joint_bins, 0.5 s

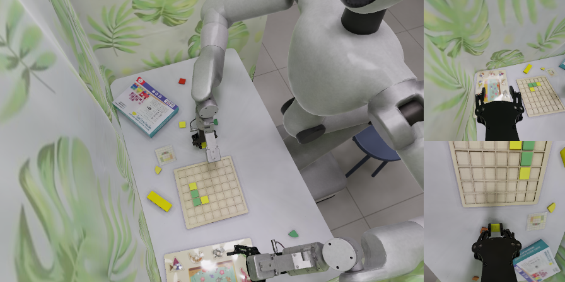R joints 51 30 -77 -98 -10 67 62, 365 -52 40, 7 10 -99, 100 -7 6, 24. L joints 30 56 -31 -122 -65 48 1, 428 378 242, 78 -14 -60, -17 -99 1, 71. Camera 482 351 985, -14 -39 -91, -94 34 0

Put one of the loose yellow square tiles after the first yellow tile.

116 84 146 159 75 131 161 47 128 128 128 128 128 128 128 255
